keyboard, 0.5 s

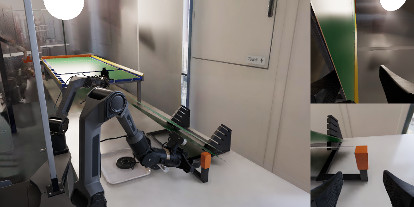R 139 483 839, 78 37 50, 52 6 -85, 68. L -363 337 1763, -12 -6 99, 1 -100 -5, 60. Camera 610, 0 29 96, 100 0 0

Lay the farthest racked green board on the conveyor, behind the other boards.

R> z2 L> d11 s26
